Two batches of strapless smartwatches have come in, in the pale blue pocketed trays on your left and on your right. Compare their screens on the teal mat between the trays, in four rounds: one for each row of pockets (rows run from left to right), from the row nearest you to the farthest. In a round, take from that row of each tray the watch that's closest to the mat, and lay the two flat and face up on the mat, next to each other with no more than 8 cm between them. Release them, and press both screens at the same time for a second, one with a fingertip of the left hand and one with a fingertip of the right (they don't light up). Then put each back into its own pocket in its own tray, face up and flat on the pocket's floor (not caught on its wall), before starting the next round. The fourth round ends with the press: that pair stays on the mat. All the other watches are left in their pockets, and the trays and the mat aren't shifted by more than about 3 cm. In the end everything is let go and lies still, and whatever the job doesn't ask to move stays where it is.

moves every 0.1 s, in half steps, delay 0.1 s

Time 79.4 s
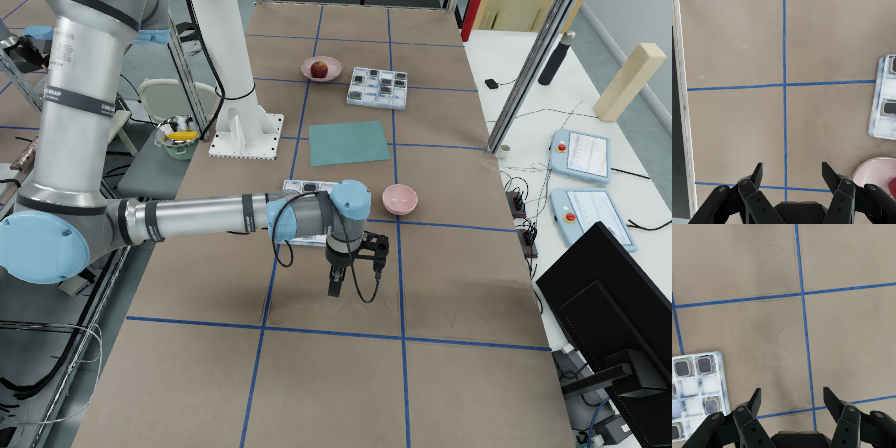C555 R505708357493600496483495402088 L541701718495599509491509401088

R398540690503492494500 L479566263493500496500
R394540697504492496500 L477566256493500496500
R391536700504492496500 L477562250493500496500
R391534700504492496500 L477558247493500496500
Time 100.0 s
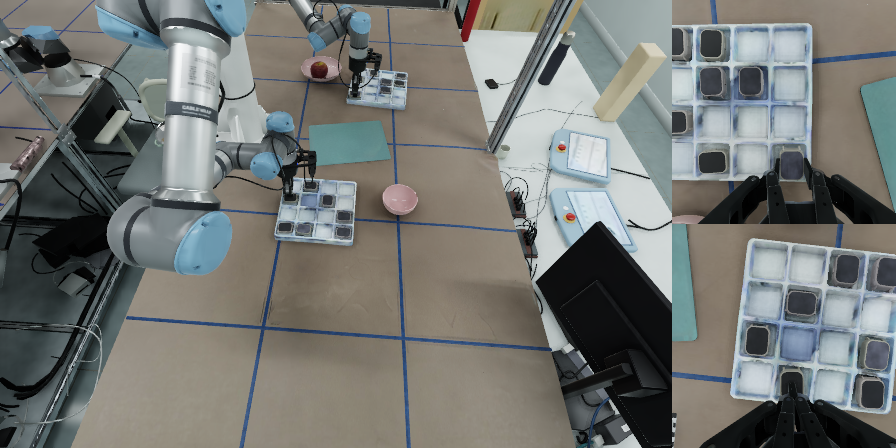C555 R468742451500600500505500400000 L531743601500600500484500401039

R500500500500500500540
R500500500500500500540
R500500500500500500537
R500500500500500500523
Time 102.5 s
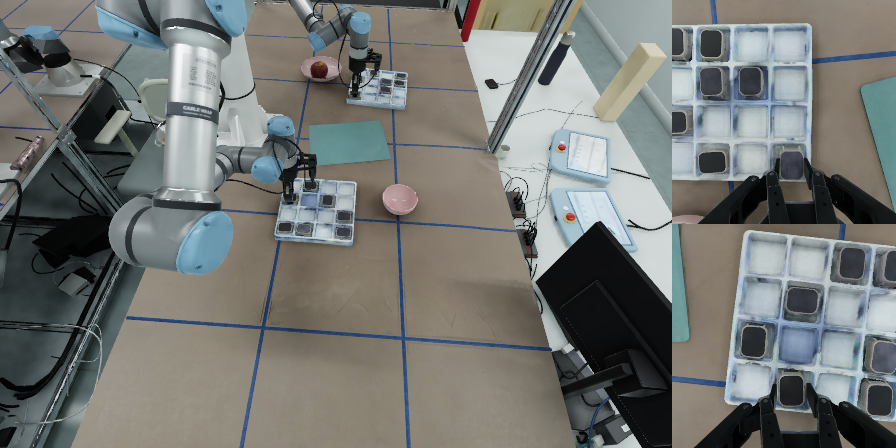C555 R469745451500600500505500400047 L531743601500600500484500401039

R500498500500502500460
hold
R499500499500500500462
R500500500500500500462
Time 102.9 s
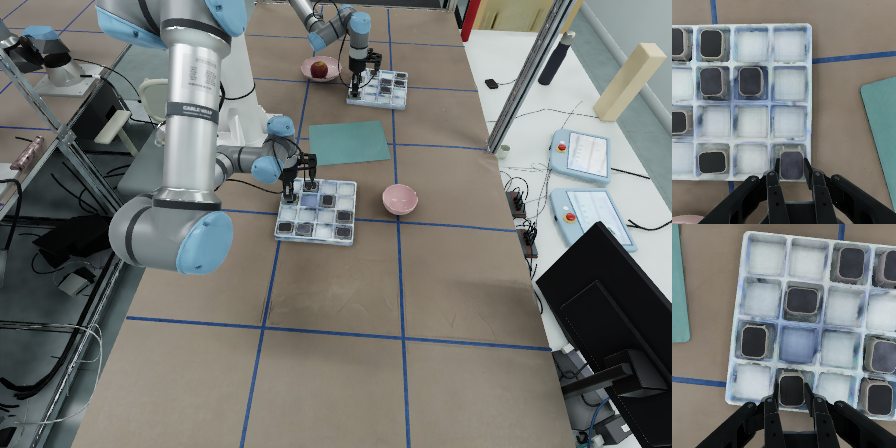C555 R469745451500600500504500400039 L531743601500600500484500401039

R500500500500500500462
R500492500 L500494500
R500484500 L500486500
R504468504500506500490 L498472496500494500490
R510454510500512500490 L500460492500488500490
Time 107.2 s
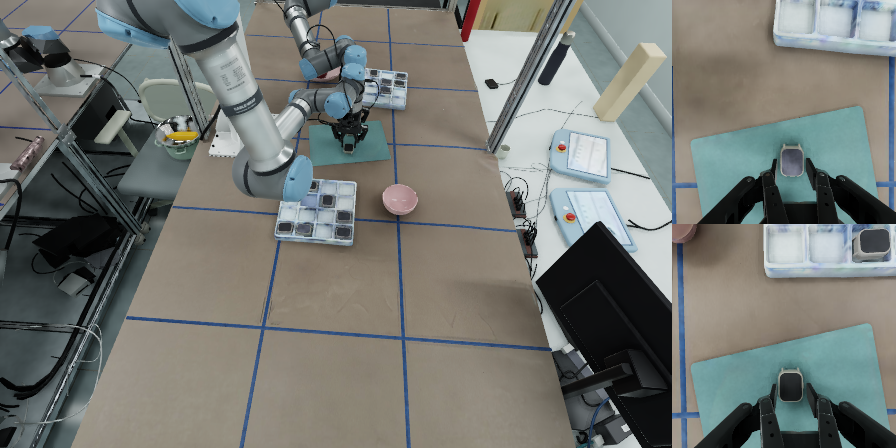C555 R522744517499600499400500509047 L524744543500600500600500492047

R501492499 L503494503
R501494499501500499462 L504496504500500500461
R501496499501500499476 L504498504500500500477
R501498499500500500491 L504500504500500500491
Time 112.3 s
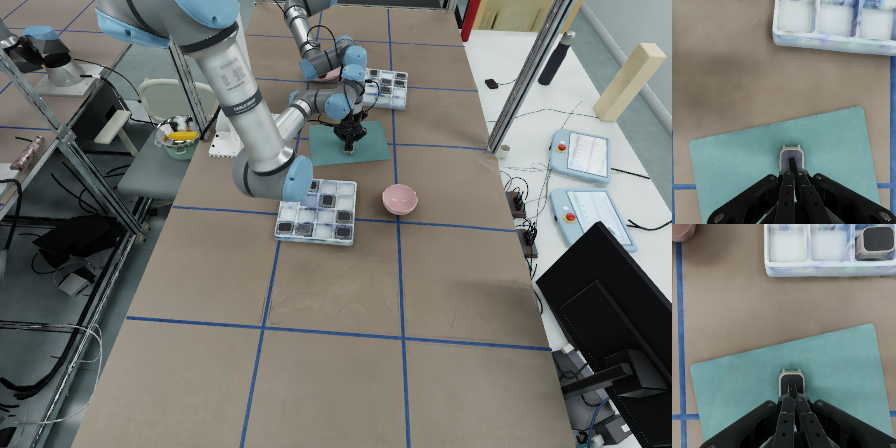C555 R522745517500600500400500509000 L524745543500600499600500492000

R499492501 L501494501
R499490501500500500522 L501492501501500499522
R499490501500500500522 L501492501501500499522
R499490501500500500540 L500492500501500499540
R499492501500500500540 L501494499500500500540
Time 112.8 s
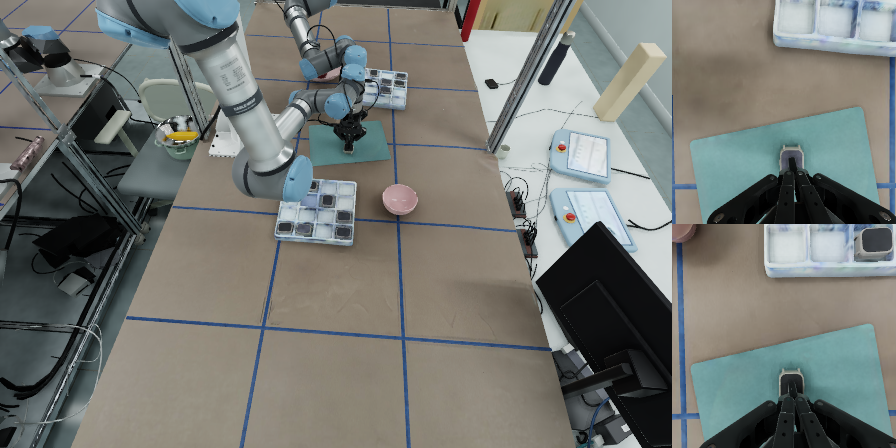C555 R522745517500600500400500509009 L524745544500600500600500492008

R500494500500502500538 L500496497500502500539
R500496500500502500525 L498496496500502500525
R501500501500502500516 L501500496500502500517
R501506501500502500506 L500504497500502500506
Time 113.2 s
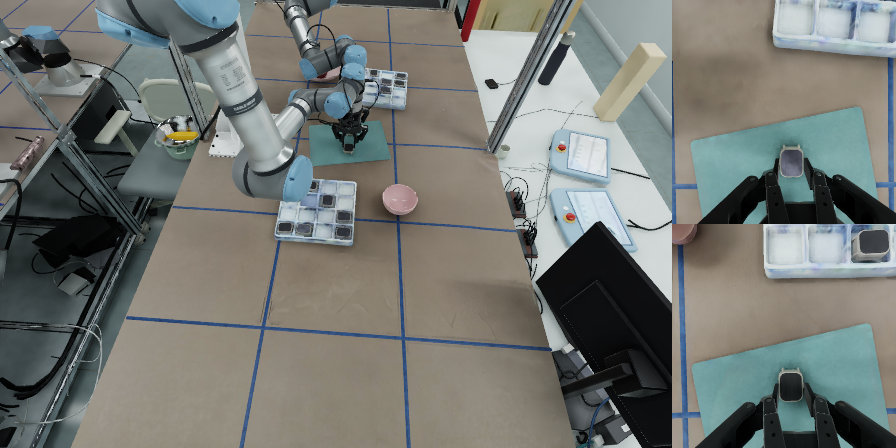C555 R522744517500600500400500509044 L524745544500600500600500492043

R501512501 L500510497
R501518501 L500516500
R501518501 L500516500
R500516500 L499516499
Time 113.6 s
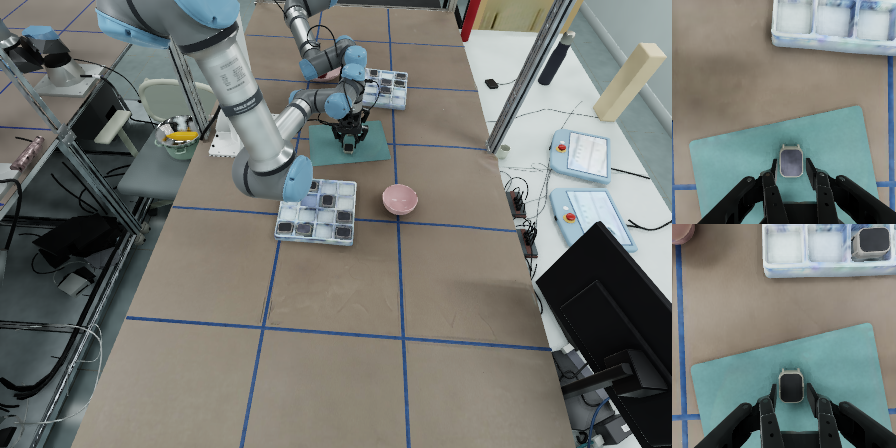C555 R522745517500600500400500510047 L524745543500600500600500491047

R500512500 L499512499
R499508501 L499508499
R499506501 L499504499
R500506500
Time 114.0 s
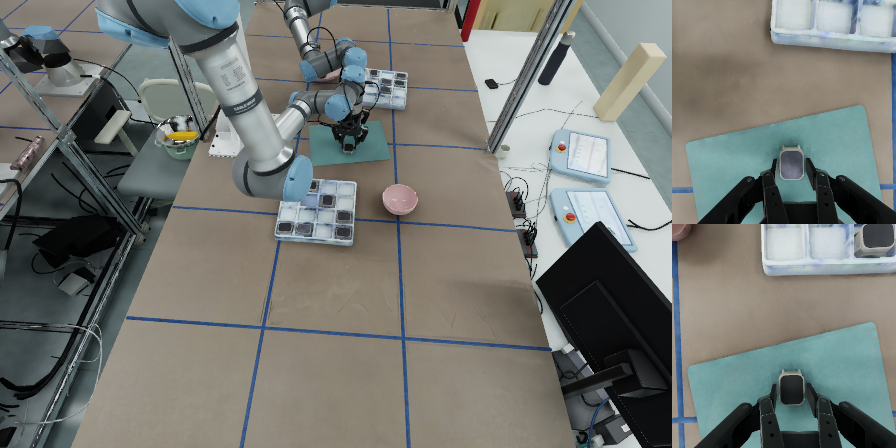C555 R522746517500600500400500510047 L524747543500600500600500491047

R500504500500498500460 L500502500500498500460
R500502500500498500460 L500502500500498500460
R500500500500498500460 L500500500500498500460
hold
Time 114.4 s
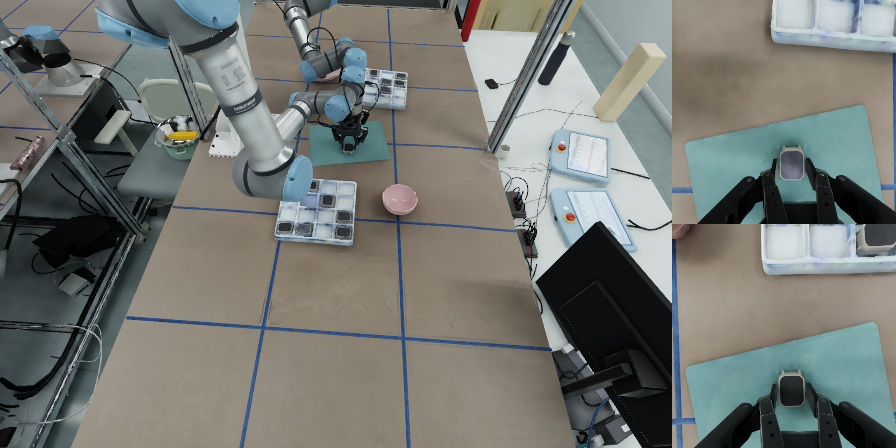C555 R522747517500600500400500509039 L524747543500600500600500491039

R500500500500500500462 L500500500500500500462
R500500500500500500462 L500500500500500500462
R500492500500500500462 L500492500500500500462
R500482500 L500482500
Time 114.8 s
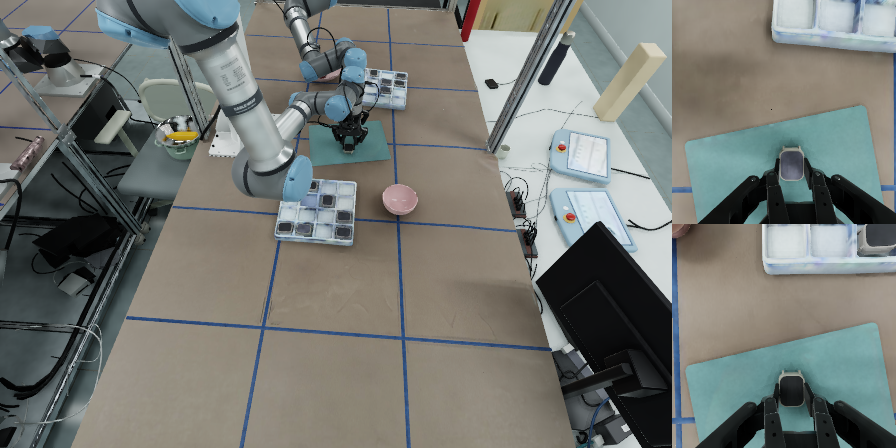C555 R522747517500600500400500509039 L524747543500600500600500492039

R496466496 L500466506
R491450489 L502450510
R475442465500494500490 L507442531500508500490
R459440442500488500490 L510440553500514500490
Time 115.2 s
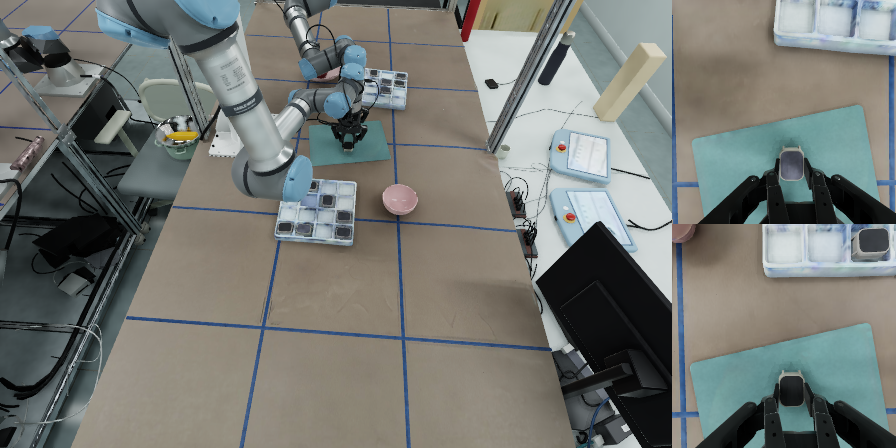C555 R521743517500600500400500508039 L523743543500600500600500492039

R434450410500468500490 L514450579500536500490
R413462385500450500490 L516464600500554500490
R391478362500426500490 L519478623500580500490
R375492344500406500490 L520490640500600500490
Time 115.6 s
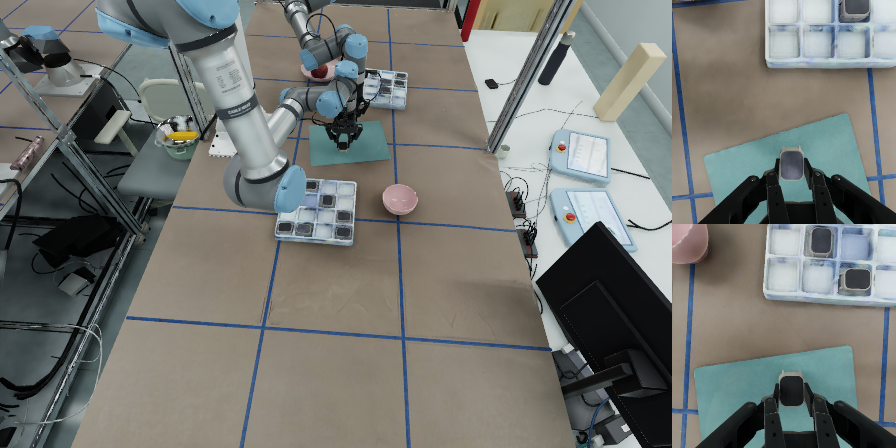C555 R513737506500600500400500493039 L525737553500600500597500475039

R362502328500388500490 L521502652500618500490
R355508319500376500490 L522508661500632500490
R352512316500368500490 L522514663500640500490
R353514315500364500490 L522516663500646500490
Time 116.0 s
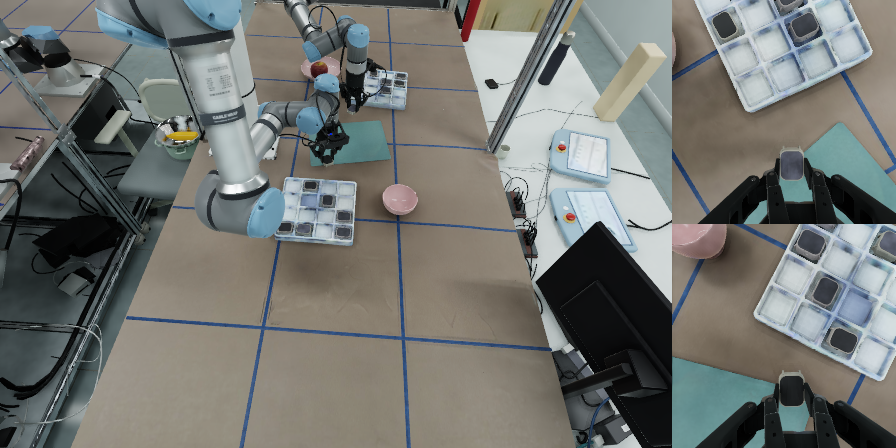C555 R496738485500600500414500449038 L527738571499600500573501432039

R359512323500366500490 L520516656500644500490
R365510331500370500490 L520514648500640500490
R380506351500384500490 L518508632499624499490
R394502367500396500490 L516504617499612499490
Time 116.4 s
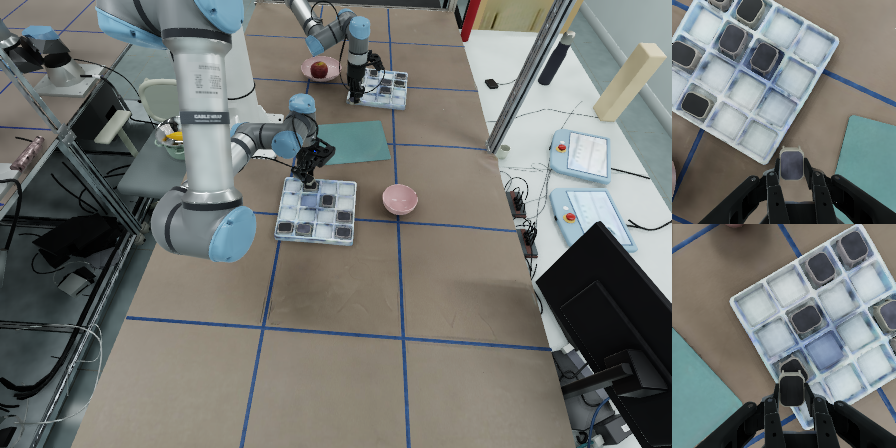C555 R479740464500600500454500411038 L529740589499600500522501402039

R419498399500420500490 L514502590499586499490
R441498425500440500490 L510500568500564500490
R463496452500462500490 L507498542500540500490
R479498472500478500490 L505498527500524500490
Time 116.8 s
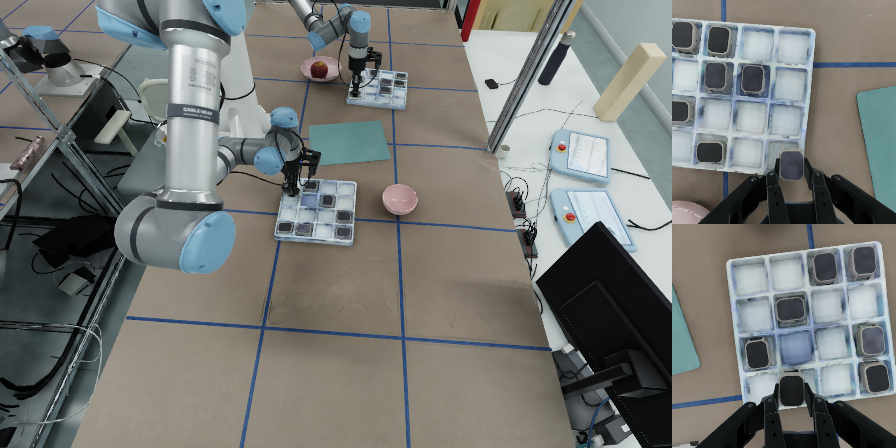C555 R470740452500600499485499401039 L530741599500600500488500401039

R490498485500488500490 L503496514500512500490
R494498492 L503496508500506500490
R498498496 L503498506
L503498503
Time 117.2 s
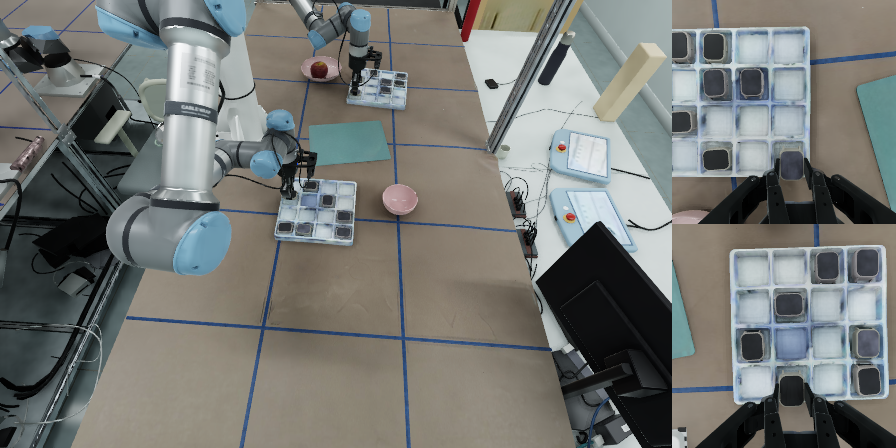C555 R469740451500600499490499400039 L530741601500600500483500402039

L503498503
hold
hold
hold
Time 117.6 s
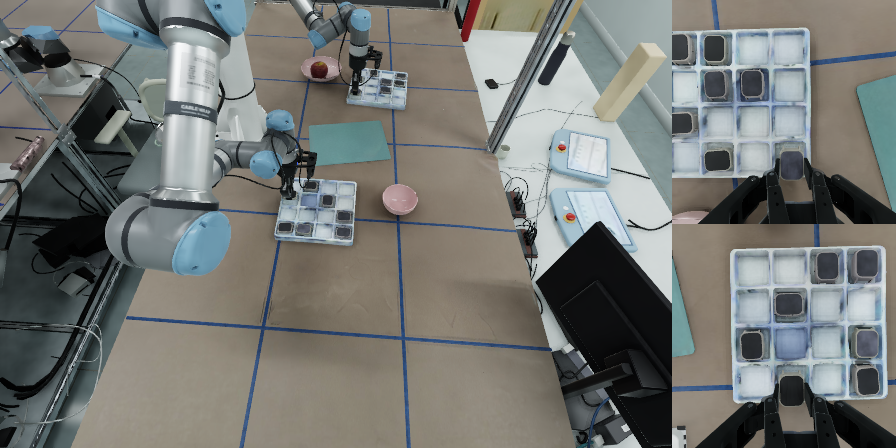C555 R468740451500600500491500400039 L531740601500600500482500402039

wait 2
R500504500 L500504500
R501508499 L500510500
R501518499 L500518500
R501526499 L500526500500498500490
R501528501 L499528499
R500526503 L497528497
R500520503 L498522496
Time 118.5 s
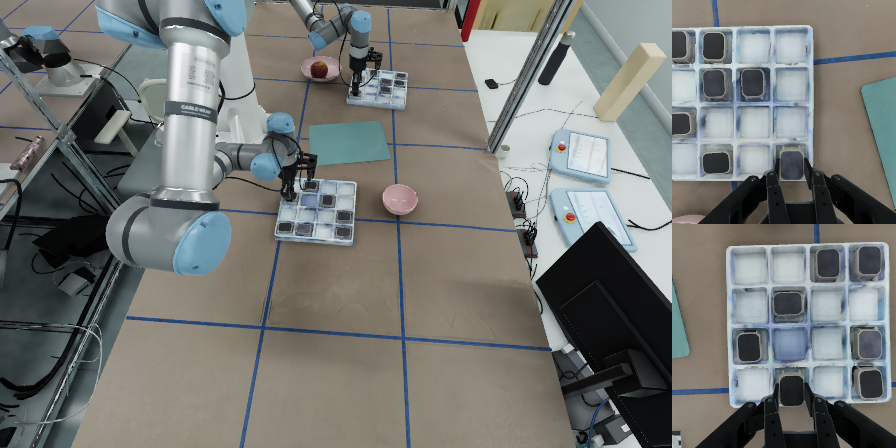C555 R469743450500600499490499400039 L531743602500600500483500401039

R499514501 L498516496
R499510501 L498510496
R499506501 L497506497
R497504503500500500514 L497504497500500500514
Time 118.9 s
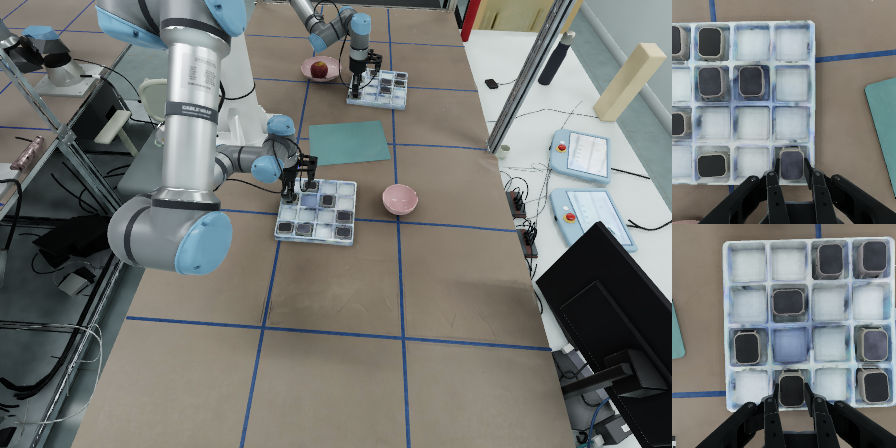C555 R469744450500600499490499400039 L531744601500600500483500401039

R499504504500498500509 L497504497500498500509
R499502504500498500509 L499502499500498500509
R499502501500498500509 L499502499500498500509
R500500500500500500509 L500500500500500500509
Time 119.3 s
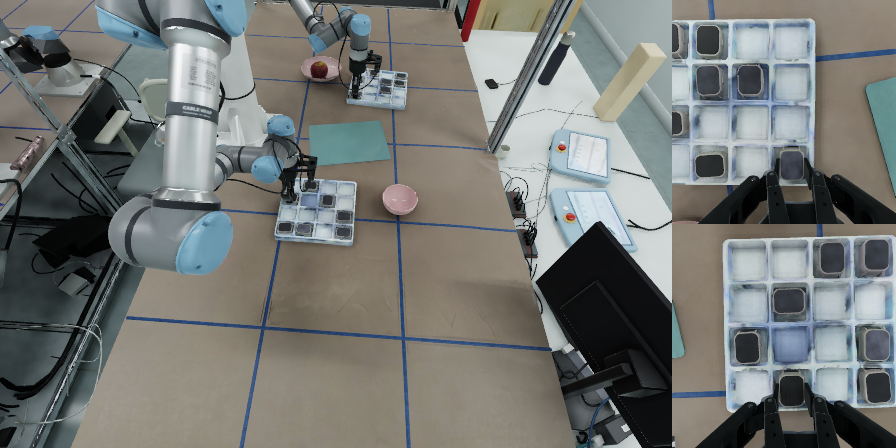C555 R469745451500600499491500400050 L531745601500600500484500401051

hold
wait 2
R500494500 L500492500
R500486500 L500486500
R501476501 L504478507500492500500
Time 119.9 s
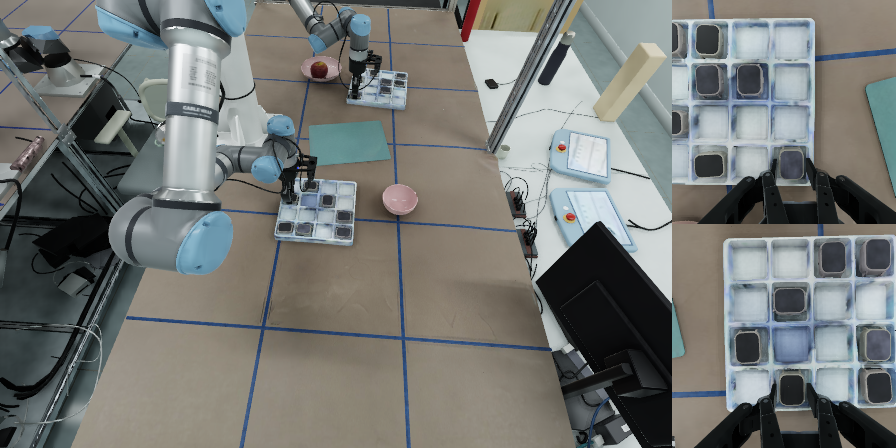C555 R469744451500600500491500400047 L531745601500600500484500401047

R506468503 L509470514500486500500
R516472509 L522472540500460500500
R523476516500498500500 L533476561500438500500
R535484527 L549484591500406500500
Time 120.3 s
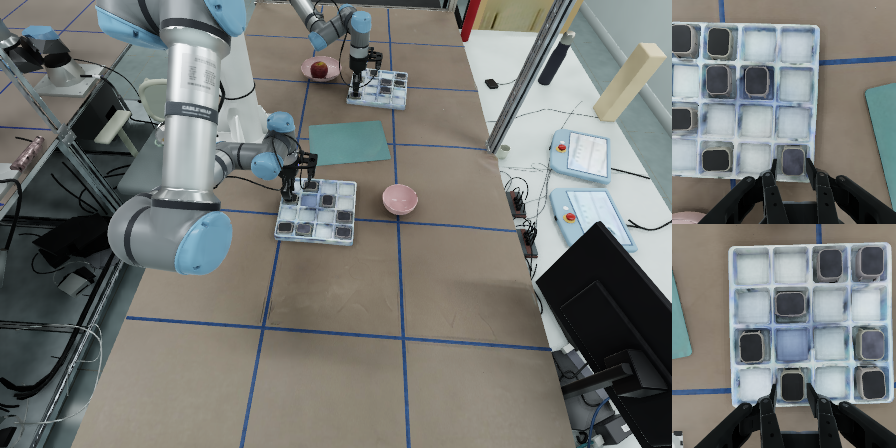C555 R470741451500600499491499400047 L532742604500600500493500400047

R544490538 L563488614500382500500
R552494544 L575494634500362500500
R558498546 L582496652500346500500
R561498549500498500500 L585498657500340500500
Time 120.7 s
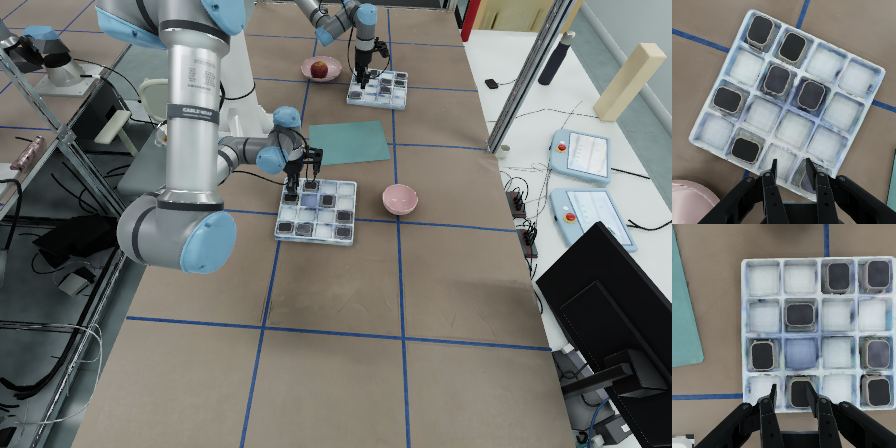C555 R475740456500600500491500400047 L540741617499600500542500409047

R562498551 L587498659500338500500
R557498548 L579498646500350500500
R552498544 L572498637500362500500
R542500534 L557498609500390500500
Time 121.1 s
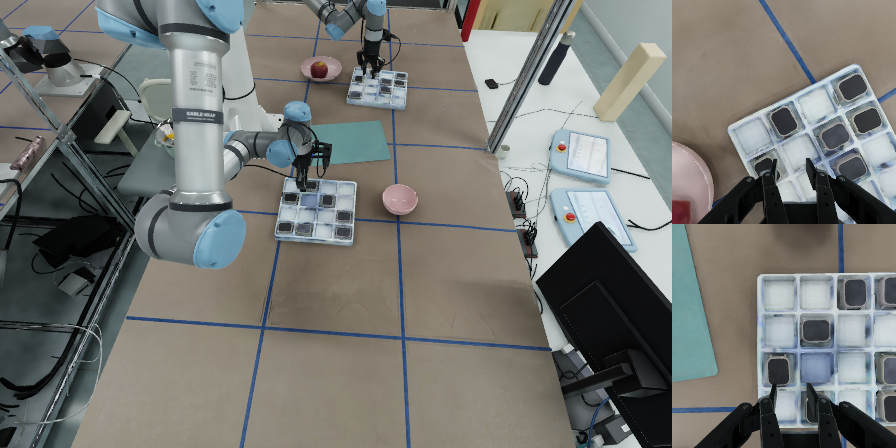C555 R482740462500600500492500400047 L550741635499600500588500453047

R532500525500498500500 L545498584501416499500
R520500516 L530498556501446499500
R513500510 L518500533500468500500
R507500504 L509500520500482500500
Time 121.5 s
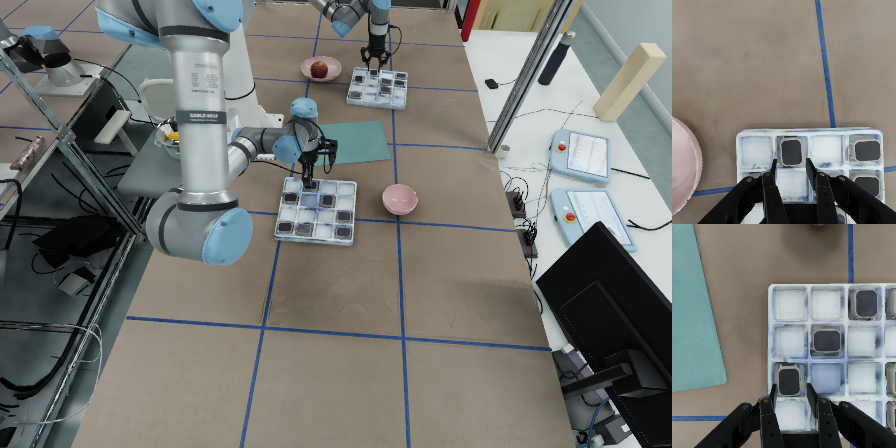C555 R485740465500600500493500400047 L555741644500600500599500484047

R504500501 L506500511500490500500
L503498506
L503498506
L502498504
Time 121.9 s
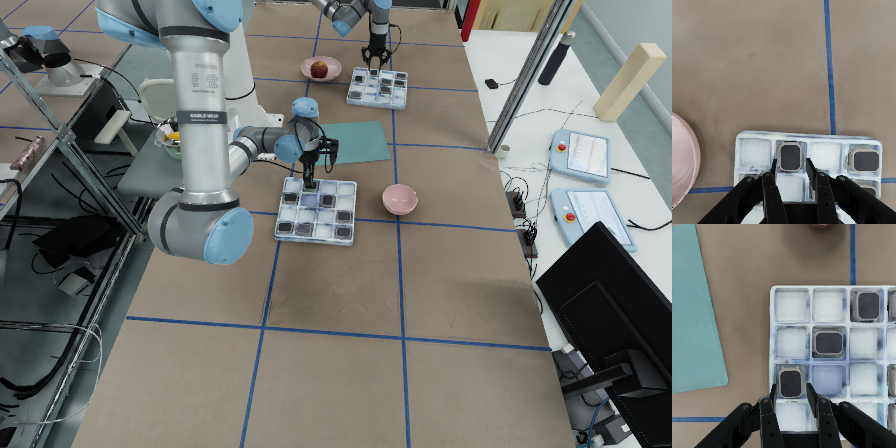C555 R486740465500600500493500400047 L555741645500600500599500488047

hold
hold
hold
hold
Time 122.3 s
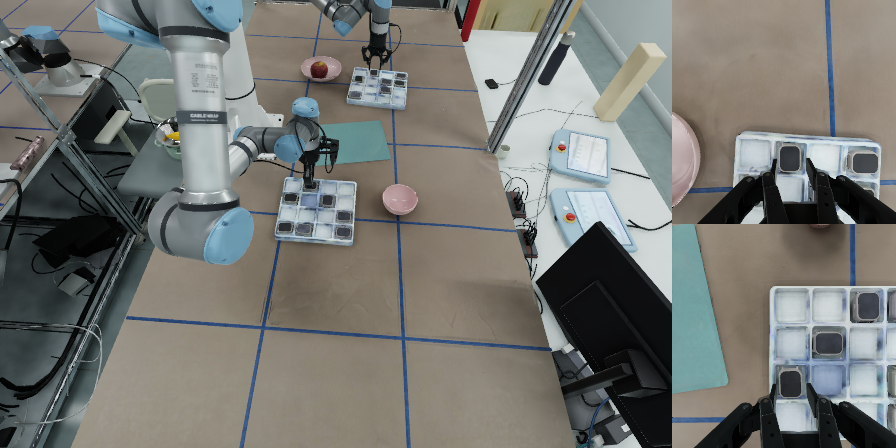C555 R486740465500600500493500400047 L555740646500600500599500489047

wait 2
R499504501 L499504499
R499508501 L497508500
R499518501 L496518499
R499526501500498500500 L496526499
R500528503 L496530499
R500526503 L497528500
R500520503 L499522499
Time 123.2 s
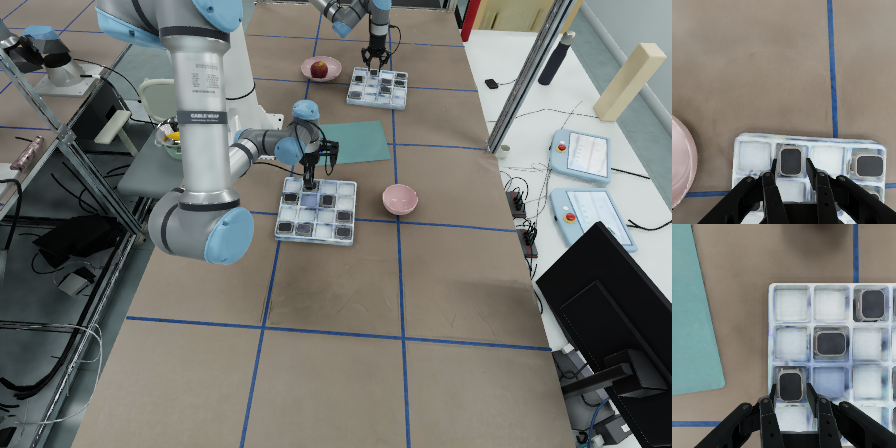C555 R486743465500600499493499400047 L555743646500600500599500489047

R500514503 L499516499
R499508501 L500510497
R499504501 L500506497
L500504497
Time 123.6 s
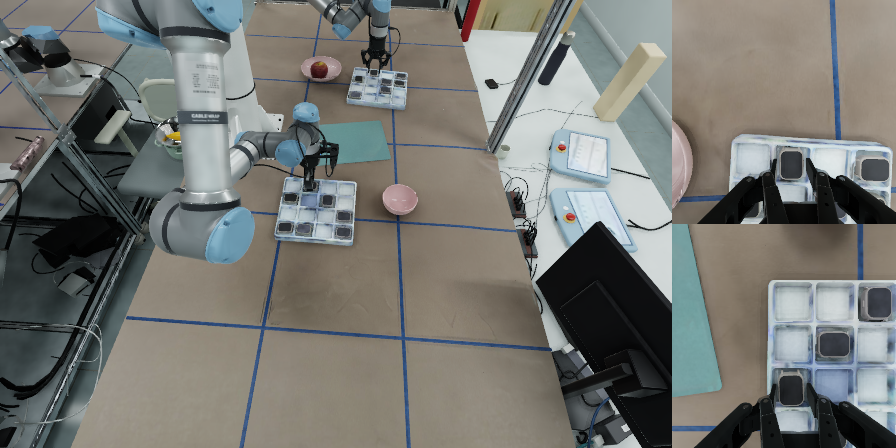C555 R486745465500600499493499400047 L555745646500600500599500489047

L499504499
L499502499
hold
hold
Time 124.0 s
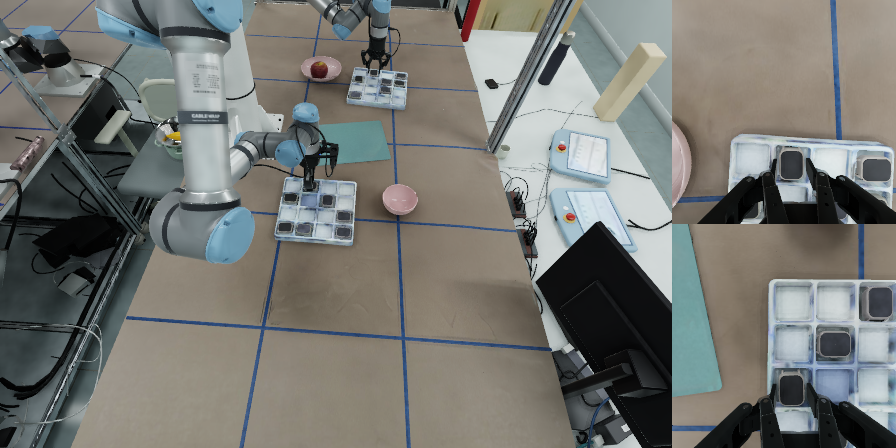C555 R486745465500600500494500400047 L555745646500600500599500489047

hold
R500500500500500500460 L500500500500502500460
R500500500500500500460 L500498500500504500460
R500500500500500500460 L500498500500504500460
hold
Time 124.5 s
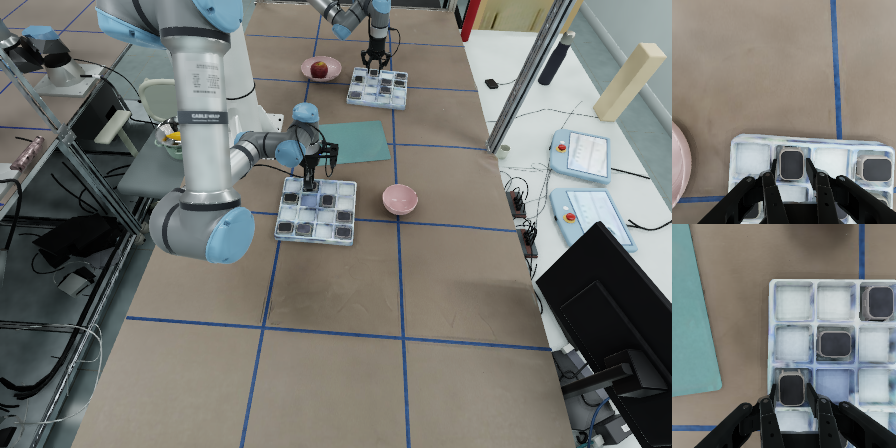C555 R486745465500600500494500400039 L555745646500600500599500488040

R500500500500500500461 L500500500500502500461
R500500500500500500462 L500500500500500500462
R500500500500500500462 L500500500500500500462
hold
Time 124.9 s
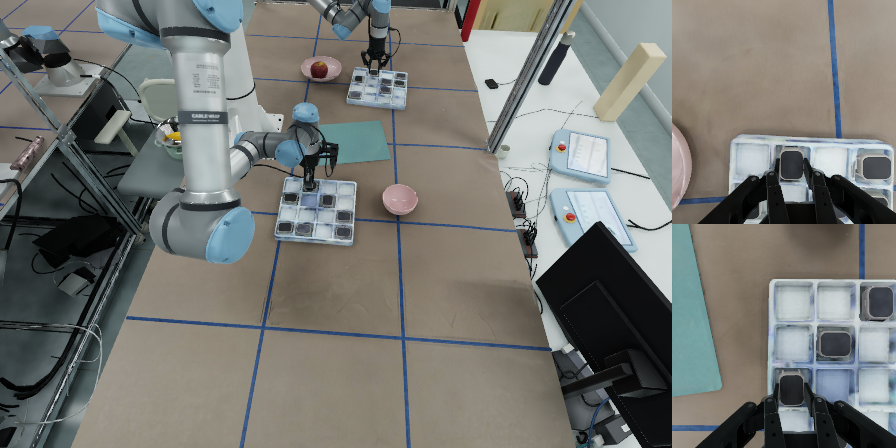C555 R486745465500600500494500400039 L555745646500600500599500487039

R500492500 L500492500
R500484500 L500484500
R502468504500504500490 L498468496
R504454507500508500490 L498454490
R513446518500524500490 L491446466
R522442529500536500490 L484442444500498500490
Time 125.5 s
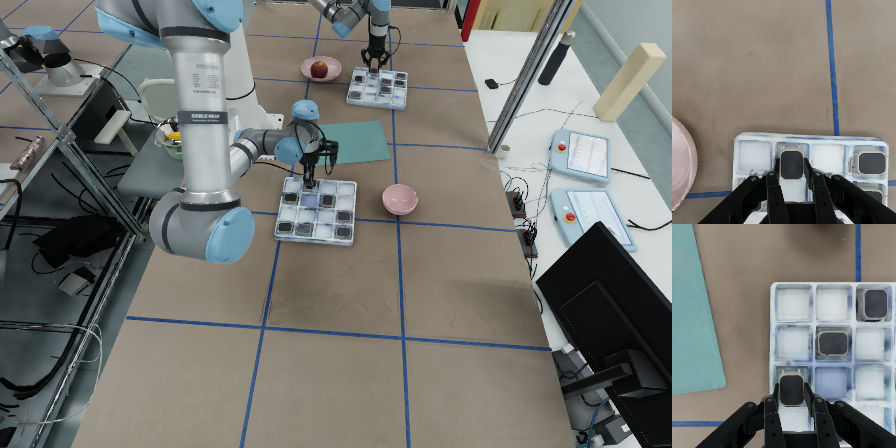C555 R486741466500600499492499400039 L554741645500600500599500487039

R534452549501556501490 L473454409
R544462561501572501490 L465464379500496500490
R556476578500588500490 L453480346
R563486587500602500490 L447488323
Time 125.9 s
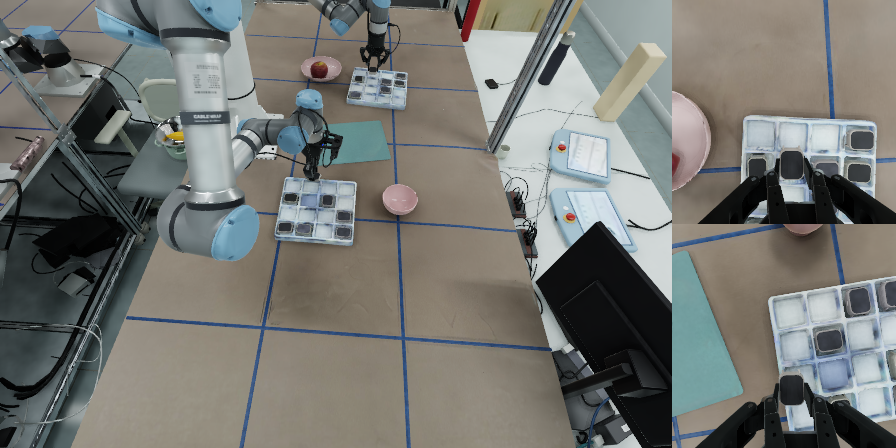C555 R490736472500600500468500405039 L551736633500600500599500488039

R572492598500612500490 L441494301500496500490
R577496608500618500490 L434496284
R582496614500622500490 L431498273500494500490
R584496618500624500490 L428498264
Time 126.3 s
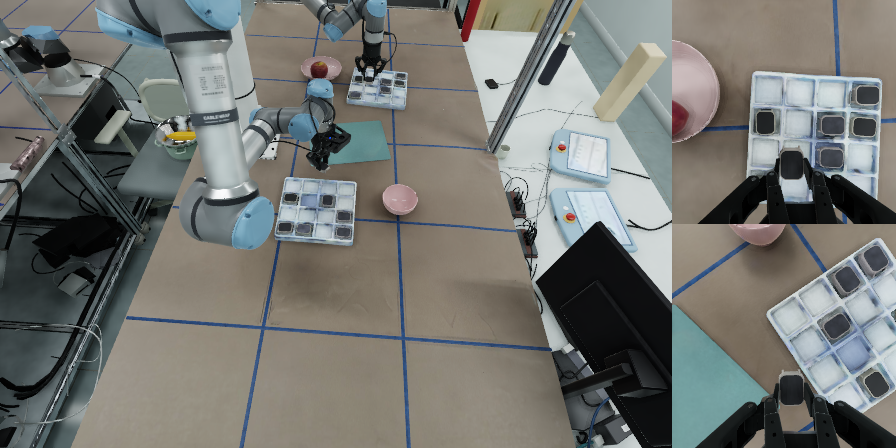C555 R498735484500600500429500430039 L544735610500600500599500489039

R585496619500620500490 L425498262
R585496619500616500490 L425498262500496500490
R583500616500604500490 L427502271
R581502612500594500490 L430504280500496500490
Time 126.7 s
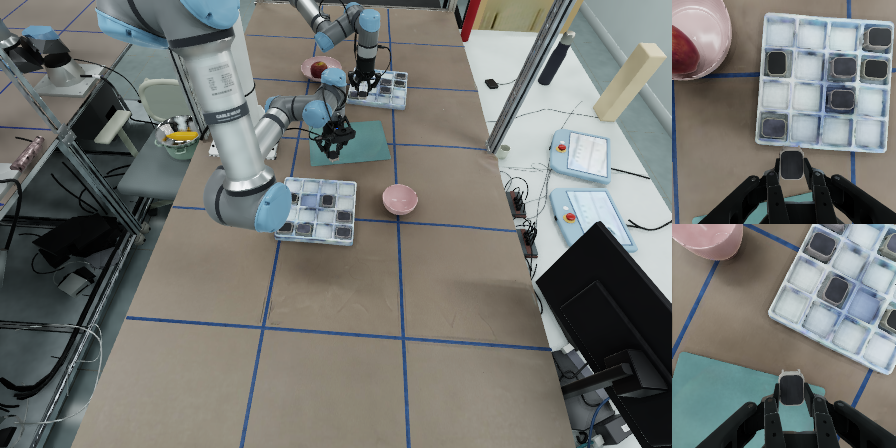C555 R508735498500600500404500472039 L536735581500600500600500491039

R575512604500576500490 L436516297
R569522596500560500490 L441526312
R559534580500540500490 L449538339
R552544571500524500490 L455548361
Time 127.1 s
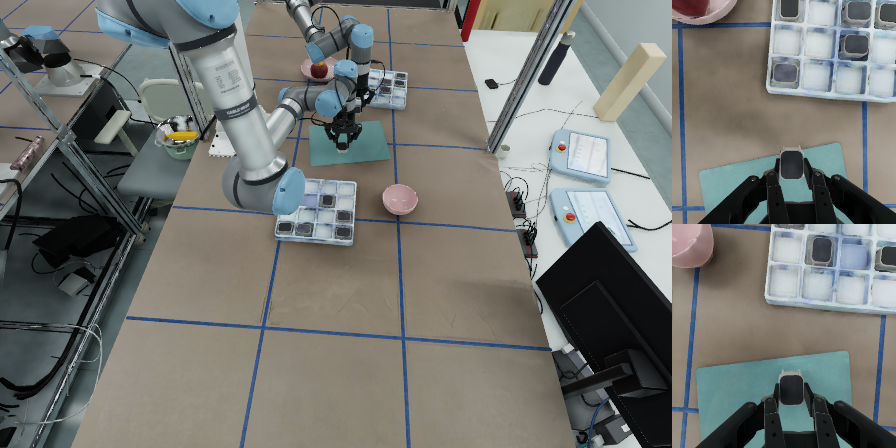C555 R517737510500600499400500503039 L528737557500600500600500492039

R538550553500514500490 L467552398
R528552537500506500490 L477554426
R518544522 L486546454
R509538514 L492538473
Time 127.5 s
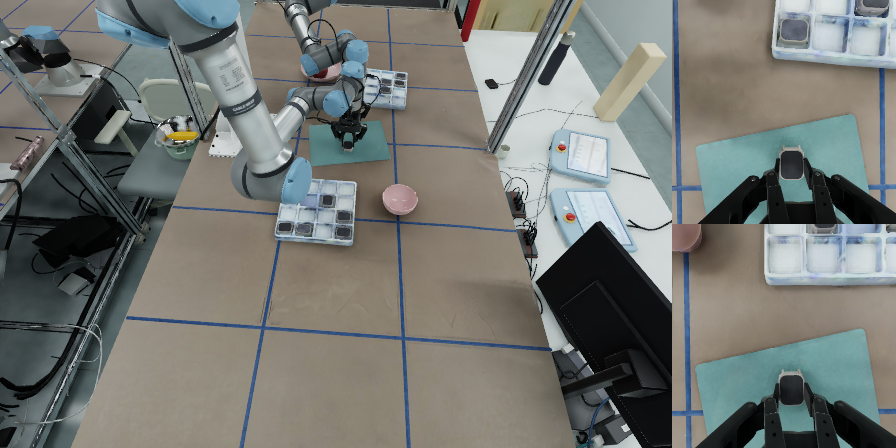C555 R521743516500600499400500508039 L524743545500600500600500492039

R503524508 L495526485
R502514504 L497516492
R500508503 L498508496
L500504497
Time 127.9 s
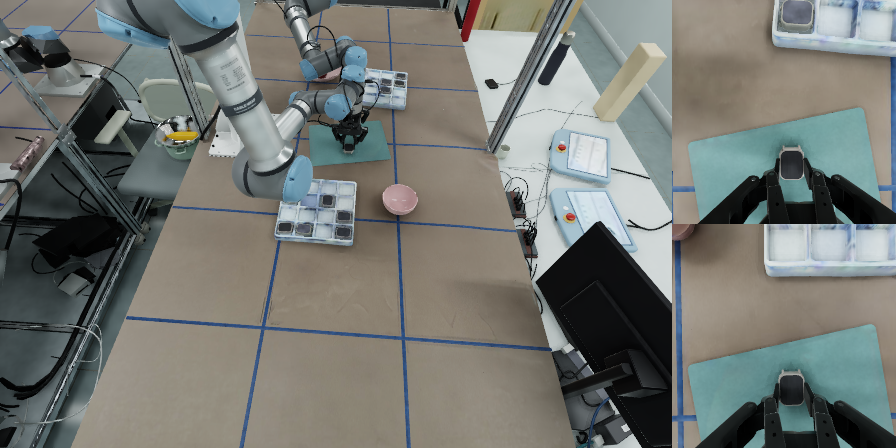C555 R522746517500600499400500508039 L524746544500600500600500492039

R500500503501500499514 L500502497500498500514
R500498503501500499509 L499500499500498500509
R500496503501500499509 L500496500500500500509
R500494500500500500509 L500494500500500500509
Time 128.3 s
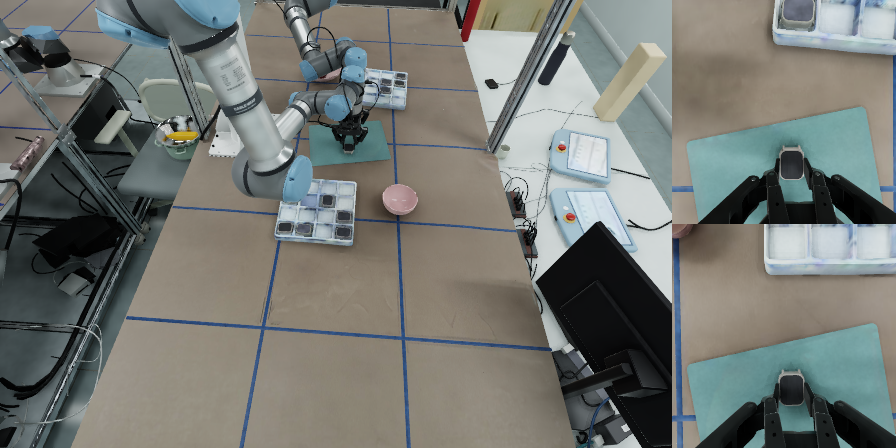C555 R522746517500600500400500508039 L524746544500600500600500493039

R499490499500500500509 L500490500500500500509
R500488497 L500486500
R500488497500500500460 L500484500500500500460
R500488497500500500460 L501486501500500500460
